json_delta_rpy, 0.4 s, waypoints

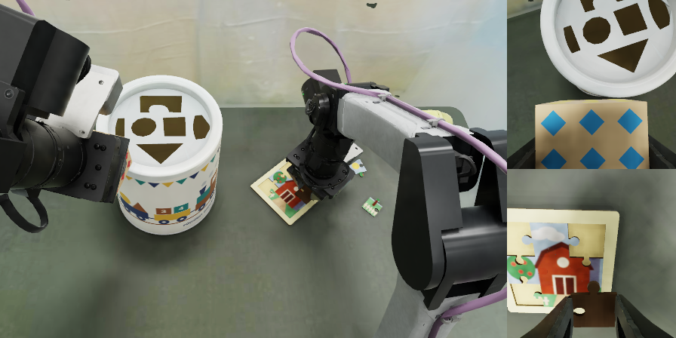R 341 -189 55, 0 1 -100, -74 -68 0, 28. L 257 127 288, 49 -13 -86, -27 -96 0, 55. Camera -3 -3 713, 50 -11 -86, -5 -99 10

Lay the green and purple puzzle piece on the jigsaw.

{"right": {"position": {"x": 10.2, "y": 1.6, "z": -13.6}, "rotation": {"roll": -0.5, "pitch": -0.6, "yaw": -1.9}, "grip": 0.24}, "left": {"position": {"x": -35.0, "y": 16.1, "z": -48.7}, "rotation": {"roll": 0.1, "pitch": 0.5, "yaw": -0.3}, "grip": 0.56}}
